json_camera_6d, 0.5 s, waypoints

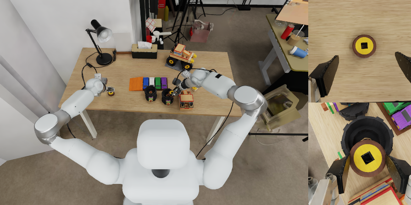R 133 -72 1303, -43 28 86, 48 -74 48, 51. L -347 -88 1363, 2 5 100, 100 2 -2, 76. Camera 1177, -1 -55 -84
{"right": {"position": [0.133, -0.072, 1.303], "rotation": [-0.767, -0.614, -0.184, 0.475, -0.738, 0.479], "gripper": 0.051}, "left": {"position": [-0.347, -0.088, 1.363], "rotation": [0.017, -0.998, 0.054, 1.000, 0.016, -0.022], "gripper": 0.076}}

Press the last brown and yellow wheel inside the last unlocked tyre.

{"right": {"position": [0.108, -0.075, 1.327], "rotation": [-0.768, -0.614, -0.185, 0.474, -0.738, 0.480], "gripper": 0.038}, "left": {"position": [-0.347, -0.088, 1.363], "rotation": [0.017, -0.998, 0.054, 1.000, 0.016, -0.024], "gripper": 0.075}}
